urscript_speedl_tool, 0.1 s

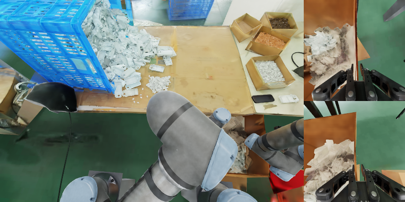R 677 936 216, 12 90 41, 96 0 -27, 27. L 308 944 256, 0 100 0, -96 0 28, 26. Camera 754, -3 88 47, 100 4 0

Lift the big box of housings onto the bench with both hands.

speedl(in_tool([0.014, 0.001, -0.015, 0.00, 0.00, 0.00]), a=5) # right
rq_move(178) # right
speedl(in_tool([0.000, 0.000, 0.000, 0.00, 0.00, 0.00]), a=5) # left
rq_move(180) # left
